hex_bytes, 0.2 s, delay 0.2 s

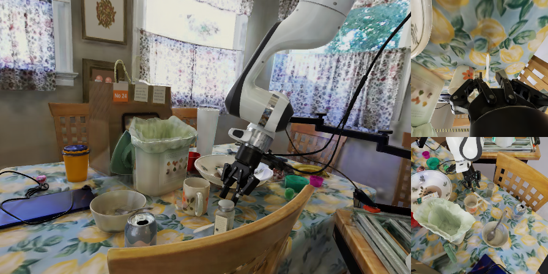R 97 335 668, -38 89 -25, 54 -1 -84, 45. Camera 408, 2 22 97, 100 -8 0

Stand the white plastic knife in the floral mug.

80E8008887FF8097FAA8E
